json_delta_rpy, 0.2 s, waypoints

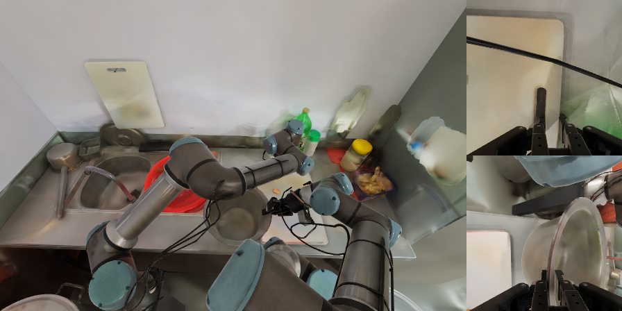R 276 -164 151, 0 71 -70, -1 70 71, 14. L 594 -291 23, 0 0 -100, 100 7 0, 21. Camera -111 -42 928, 66 2 -75, 3 -100 1

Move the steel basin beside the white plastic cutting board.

{"right": {"position": {"x": -7.4, "y": 10.9, "z": -17.6}, "rotation": {"roll": 0.2, "pitch": 0.4, "yaw": -1.3}, "grip": 0.00}, "left": {"position": {"x": 0.0, "y": 0.4, "z": 0.0}, "rotation": {"roll": 0.3, "pitch": -0.2, "yaw": 0.7}, "grip": 0.00}}
